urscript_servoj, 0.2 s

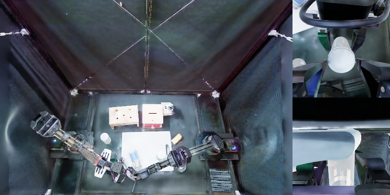R joints 21 62 -34 72 -43 -58, -132 256 54, 33 93 -17, -94 34 1, 47. L joints -31 -14 35 0 68 -16, -137 241 135, -2 -2 -100, -96 28 1, 50. Camera -229 18 1237, 45 -2 -89, 1 -100 2
servoj([0.3673, 1.0748, -0.5962, 1.2527, -0.7495, -1.0096]) # right
rq_move(64) # right
servoj([-0.5433, -0.2514, 0.6025, -0.0035, 1.1809, -0.2739]) # left
rq_move(51) # left

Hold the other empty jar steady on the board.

servoj([0.3661, 1.0679, -0.5979, 1.2565, -0.7467, -1.0255]) # right
rq_move(80) # right
servoj([-0.5615, -0.2500, 0.6133, -0.0137, 1.1825, 0.1010]) # left
rq_move(211) # left
